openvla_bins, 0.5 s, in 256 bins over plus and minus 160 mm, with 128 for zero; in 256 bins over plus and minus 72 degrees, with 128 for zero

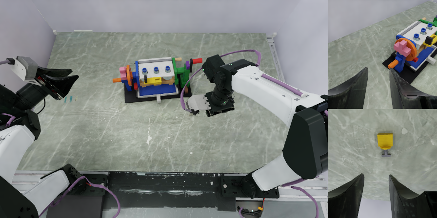R 229 -5 705, 4 41 91, -25 -88 40, 37. L -300 -114 580, 62 -72 31, 78 57 -24, 32. Camera 720, 0 -39 -92

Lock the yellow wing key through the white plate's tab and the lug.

128 133 136 127 127 128 103 128 128 128 128 128 128 89
